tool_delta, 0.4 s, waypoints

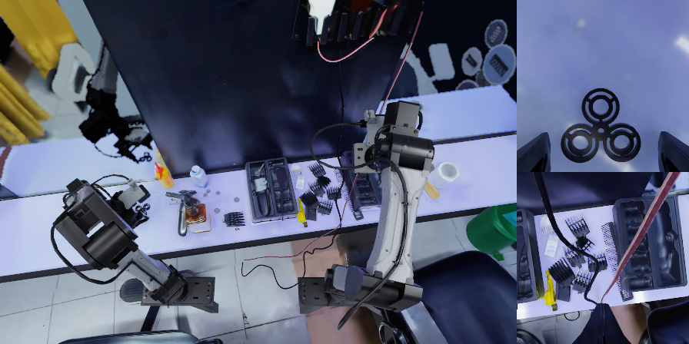R 255 686 386, -1 89 45, 100 0 1, 0. L -403 969 356, 31 90 30, 70 -1 -71, 69. Camera 984, -1 89 46, 100 1 0

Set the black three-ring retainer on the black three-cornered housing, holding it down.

R500500500 L496501504499499500495
